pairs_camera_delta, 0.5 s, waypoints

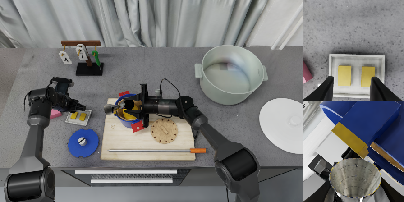R -92 14 817, -95 -3 32, 4 98 21, 42. L -325 20 876, 3 14 99, 98 20 -6, 36. Camera 870, -1 -48 -87

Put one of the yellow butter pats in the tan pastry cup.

R: position x=+0 y=+0 z=+0 rotation rx=-0.1 ry=+0.0 rz=-0.1 grip=-13 | L: position x=+2 y=+19 z=+6 rotation rx=-4.8 ry=+0.6 rz=-0.2
